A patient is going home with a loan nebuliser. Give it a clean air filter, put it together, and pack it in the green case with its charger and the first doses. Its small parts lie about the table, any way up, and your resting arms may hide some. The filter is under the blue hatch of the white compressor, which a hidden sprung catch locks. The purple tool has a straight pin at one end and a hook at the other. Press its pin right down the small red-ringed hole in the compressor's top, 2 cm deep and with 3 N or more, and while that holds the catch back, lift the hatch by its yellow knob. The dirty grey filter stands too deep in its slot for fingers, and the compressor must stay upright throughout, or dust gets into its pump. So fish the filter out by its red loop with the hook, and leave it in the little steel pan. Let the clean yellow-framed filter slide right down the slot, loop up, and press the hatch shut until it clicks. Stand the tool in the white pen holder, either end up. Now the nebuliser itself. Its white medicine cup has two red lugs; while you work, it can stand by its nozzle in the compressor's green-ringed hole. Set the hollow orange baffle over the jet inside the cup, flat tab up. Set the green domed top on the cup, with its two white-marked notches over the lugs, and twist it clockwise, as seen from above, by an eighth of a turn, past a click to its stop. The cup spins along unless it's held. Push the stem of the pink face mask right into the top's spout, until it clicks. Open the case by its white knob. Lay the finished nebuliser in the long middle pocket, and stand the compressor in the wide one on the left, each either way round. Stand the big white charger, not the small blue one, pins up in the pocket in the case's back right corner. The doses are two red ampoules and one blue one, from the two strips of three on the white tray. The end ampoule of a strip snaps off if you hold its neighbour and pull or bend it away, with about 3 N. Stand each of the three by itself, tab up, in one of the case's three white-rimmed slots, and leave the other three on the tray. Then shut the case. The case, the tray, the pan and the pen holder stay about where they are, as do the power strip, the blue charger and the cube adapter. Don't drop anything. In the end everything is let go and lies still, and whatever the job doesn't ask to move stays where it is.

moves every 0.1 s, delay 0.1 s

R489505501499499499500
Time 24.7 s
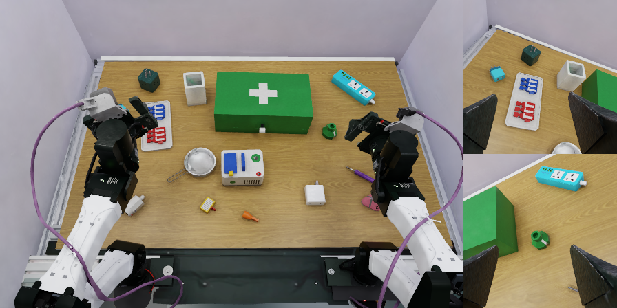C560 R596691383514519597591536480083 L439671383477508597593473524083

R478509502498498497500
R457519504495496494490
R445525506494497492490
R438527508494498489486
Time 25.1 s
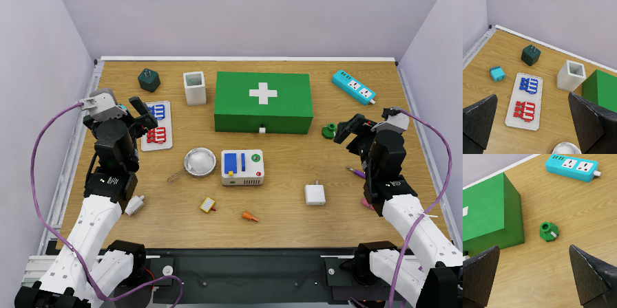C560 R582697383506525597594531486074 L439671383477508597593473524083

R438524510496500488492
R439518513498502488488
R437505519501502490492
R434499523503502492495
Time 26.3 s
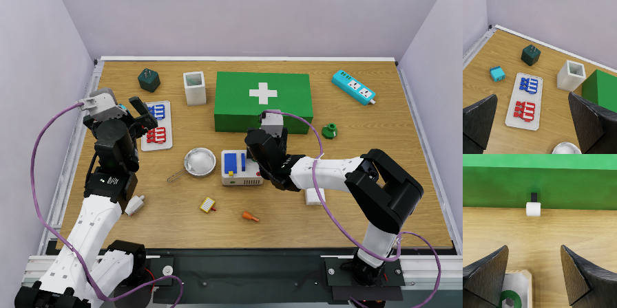C560 R529721389501543590600499499060 L439671383477508597593473524083

R500493504502504501500
R499493504502503501500
R499493504502503501500
R499493504502503501500
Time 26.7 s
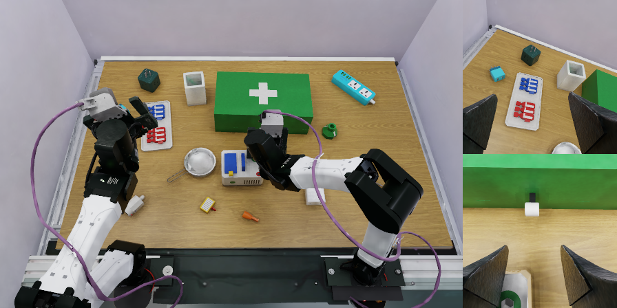C560 R530720390503543590600499497060 L439671383477508597593473524083

R498494503
R499496502
hold
hold
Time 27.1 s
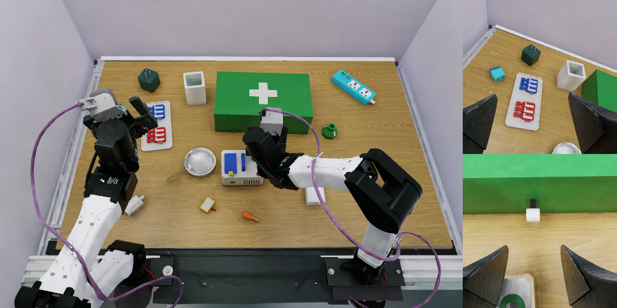C560 R529719390504541591600500495060 L439671383477508597593473524083

hold
hold
R501504509500500500494
R502508519500500499494
R501511526500500499495
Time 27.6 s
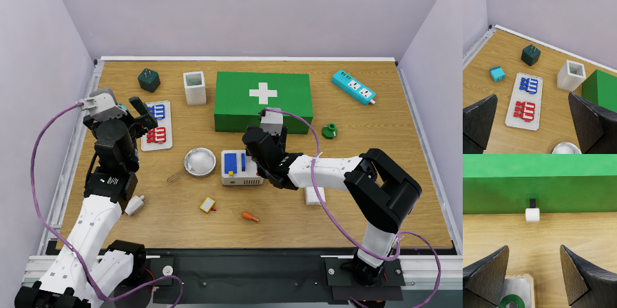C560 R529721392506542591600499494055 L439671383477508597593473524083

R501510531
R499506529
R496503526502497502500
R495500520502496502500
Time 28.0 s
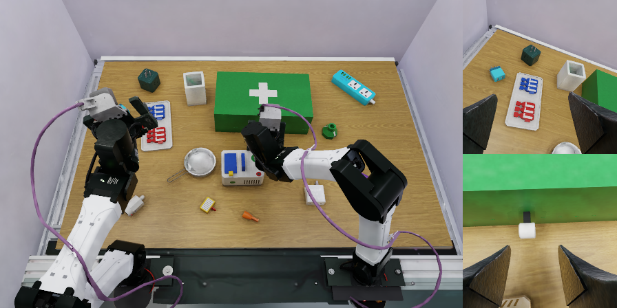C560 R531725399509543590600498492055 L439671383477508597593473524083

R495499516501496502500
R496497512501496502500
R496496509501496502500
R497497506501496501471
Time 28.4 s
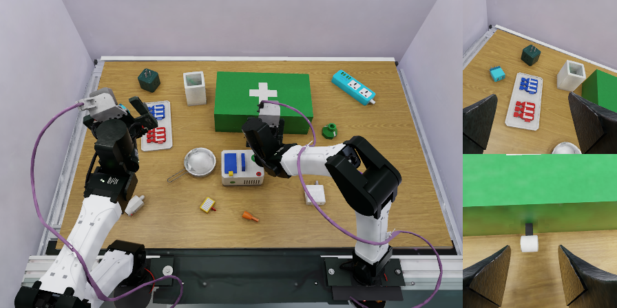C560 R530726401508543590600498492055 L439671383477508597593473524083

R497497505501496501471
R498497505501497501480
R498497505501497501500
R499498505501497501500
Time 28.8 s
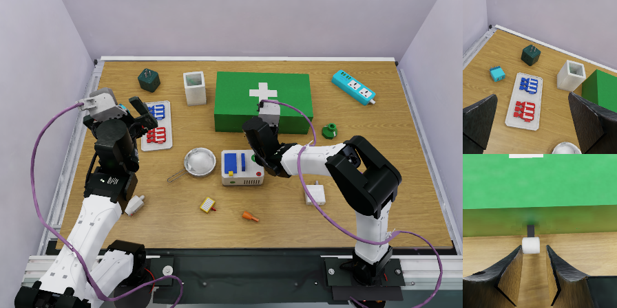C560 R530725402506542590600499494026 L439671383477508597593473524083

R499498503
hold
R499501499500499500474
R500502498500500500474
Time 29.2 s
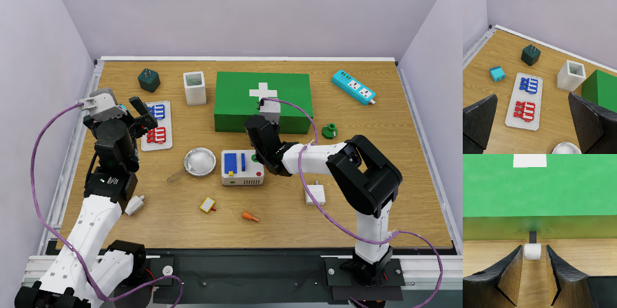C560 R529725403504541591600500496018 L439671383477508597593473524083

R501502498500501500483
R501502498500501500482
R501502498500500500482
R501502498
R501502498
R501502498
R501502498
R501502498
R501502499
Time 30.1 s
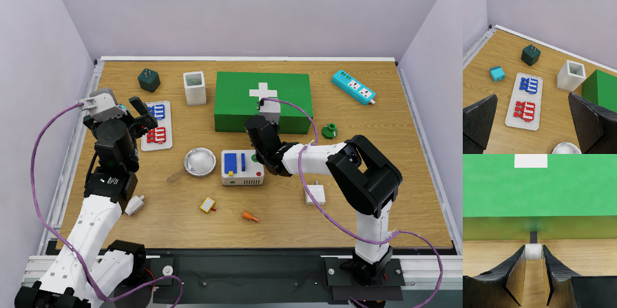C560 R529725403504541591600500496018 L439671383477508597593473524083

R501502499
R501502499
R501502499
R501502499
R501502499
R501502499
R501502499
R501489500500501499490
R501476501502501499490
R502459506504501499490
R502441510506501499490
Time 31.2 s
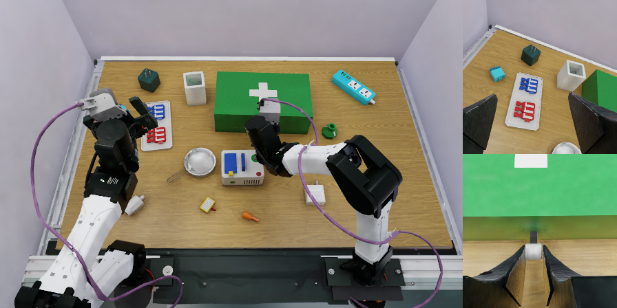C560 R529724403504541591600500496018 L439671383477508597593473524083

R502424519509501500490
R502410528512501500490
R502404539514501500490
R502400549517501500490
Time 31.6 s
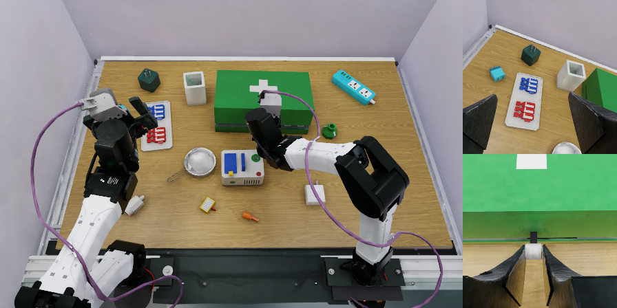C560 R529716405504542591600499496018 L439671383477508597593473524083

R503399559519501500490
R504403564520501501490
R505418566518501501490
R505436565516500500490
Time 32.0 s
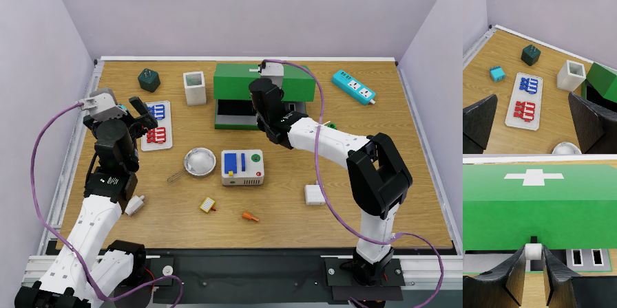C560 R529693421504529596600500496018 L439671383477508597593473524083

R505451565513500500490
R504461565512500500490
R504471567511500500490
R504480566510500500490
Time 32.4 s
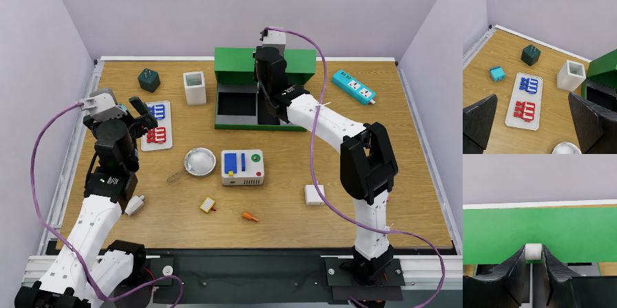C560 R530681441504518598600500496018 L439671383477508597593473524083

R504489558509500500490
R504496549507500500490
R503501539505500500490
R503504534504500500490
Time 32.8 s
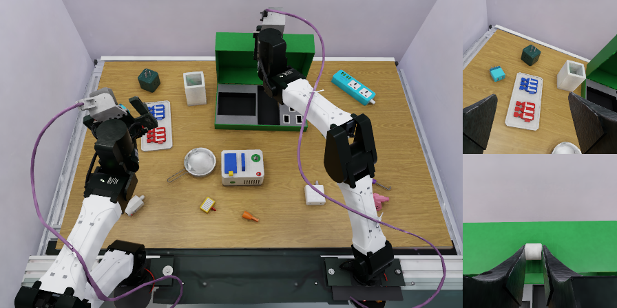C560 R531679457504509599600500496018 L439672383477508597593473524083

R503504522
R503504512
R503503505
R503503504
